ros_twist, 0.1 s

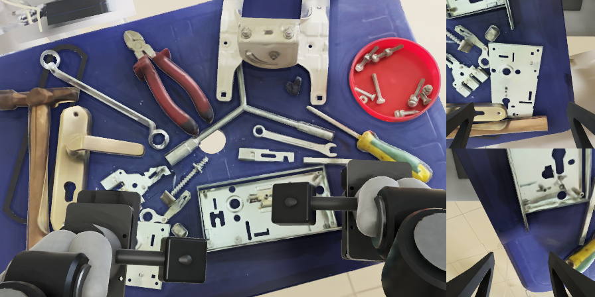R 366 -96 98, -3 0 -100, 100 -1 -3, 52. L 308 186 123, 1 1 -100, -100 -1 -1, 89. Camera 292 30 674, 26 7 -96, 5 -100 -6

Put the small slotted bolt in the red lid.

right_twist: {linear: {x: 0.028, y: 0.059, z: -0.001}, angular: {x: 0.04, y: -0.03, z: 0.03}}
right_gripper: {position: 0.052}
left_twist: {linear: {x: 0.000, y: 0.000, z: 0.000}, angular: {x: 0.00, y: 0.00, z: 0.00}}
left_gripper: {position: 0.089}
